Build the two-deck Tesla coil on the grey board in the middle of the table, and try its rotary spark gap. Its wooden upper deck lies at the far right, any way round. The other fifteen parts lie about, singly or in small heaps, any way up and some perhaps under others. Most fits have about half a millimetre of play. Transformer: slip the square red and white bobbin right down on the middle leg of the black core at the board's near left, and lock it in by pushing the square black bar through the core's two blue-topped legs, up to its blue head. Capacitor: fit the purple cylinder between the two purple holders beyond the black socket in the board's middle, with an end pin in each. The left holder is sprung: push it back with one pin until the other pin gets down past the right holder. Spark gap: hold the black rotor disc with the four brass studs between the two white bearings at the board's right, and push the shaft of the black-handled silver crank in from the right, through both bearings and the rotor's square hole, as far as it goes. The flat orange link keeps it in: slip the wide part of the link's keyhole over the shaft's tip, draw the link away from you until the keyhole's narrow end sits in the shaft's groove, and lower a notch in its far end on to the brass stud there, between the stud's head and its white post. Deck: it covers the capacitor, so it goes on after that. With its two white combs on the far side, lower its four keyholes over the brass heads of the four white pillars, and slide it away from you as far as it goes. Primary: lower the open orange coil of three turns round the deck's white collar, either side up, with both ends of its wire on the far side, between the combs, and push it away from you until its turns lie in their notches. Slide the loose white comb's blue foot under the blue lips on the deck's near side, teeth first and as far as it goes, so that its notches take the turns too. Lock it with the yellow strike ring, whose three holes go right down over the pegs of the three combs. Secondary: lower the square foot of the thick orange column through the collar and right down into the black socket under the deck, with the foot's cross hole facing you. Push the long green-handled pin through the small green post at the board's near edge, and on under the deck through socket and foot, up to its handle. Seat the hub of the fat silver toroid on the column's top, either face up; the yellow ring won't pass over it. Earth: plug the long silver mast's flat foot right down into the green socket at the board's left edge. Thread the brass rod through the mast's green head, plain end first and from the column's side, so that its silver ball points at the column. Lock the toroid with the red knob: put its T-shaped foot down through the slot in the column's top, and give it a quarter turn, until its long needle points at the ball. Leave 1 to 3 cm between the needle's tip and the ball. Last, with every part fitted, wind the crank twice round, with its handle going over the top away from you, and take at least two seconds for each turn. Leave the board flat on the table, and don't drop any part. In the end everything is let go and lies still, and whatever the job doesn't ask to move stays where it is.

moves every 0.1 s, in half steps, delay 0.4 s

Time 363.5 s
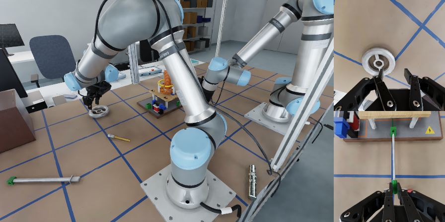C533 R545632452483596520576500566013 L390626456475597507470500405058

R499518504
R502520502
R499518506
R497512508
R494510509
R495506507
R494504509
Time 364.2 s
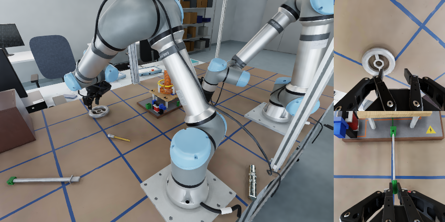C533 R545634452482596520576501565013 L390626456475597507470500405058

R492502509
R495500507
R495500507
R495500507
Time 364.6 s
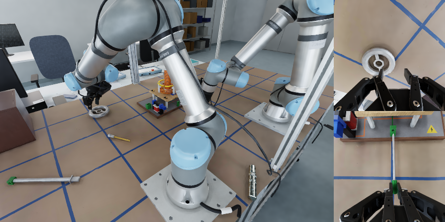C533 R544635453483597520576500565013 L390626456475597507470500405058

R495500507
R495500507
R495500505
R495500505
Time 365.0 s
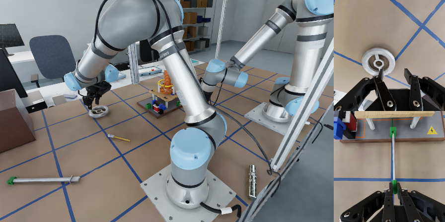C533 R544635454483596520576500565013 L390626456475597507470500405058

R495500505
R497502504
R497502506
R497502506
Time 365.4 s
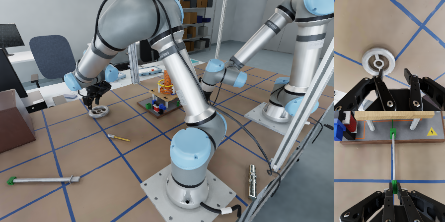C533 R543635455482596520576500565013 L390626456475597507470500405058

R495500505
R495500503
R495500503
R497500506
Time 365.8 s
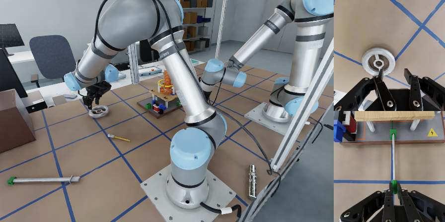C533 R543635456483597520576500565013 L390626456475597507470500405058

R495500505
R497500506
R497500504
hold
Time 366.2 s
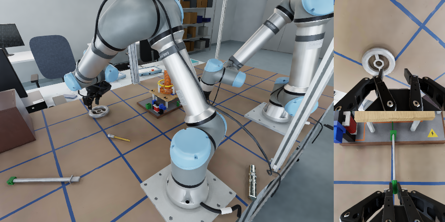C533 R542635456483597520576500566013 L390626456475597507470500405058

hold
hold
hold
hold
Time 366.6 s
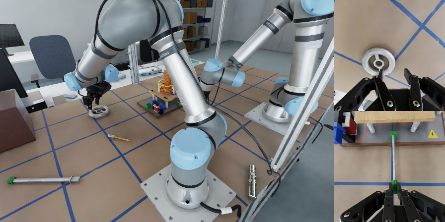C533 R541635457483597520575500566013 L390626456475597507470500405058

R500500502
R492500509
R487500516
R482500521
R482500523
R482500523
R482500521
R482500519
R485500518
R485500516
